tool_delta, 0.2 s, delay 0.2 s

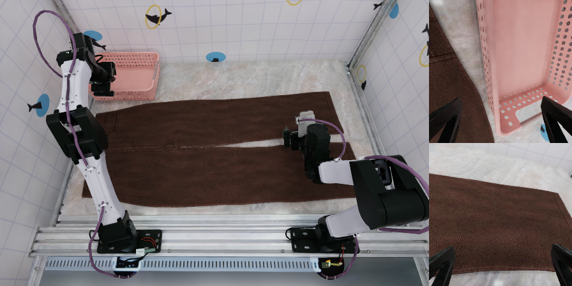R 278 775 493, 3 43 90, 98 -20 6, 93. L -418 706 663, 1 89 45, 5 -45 89, 75. Camera 845, -4 87 49, 100 4 0

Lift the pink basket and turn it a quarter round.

R500500500 L503492504504499497499
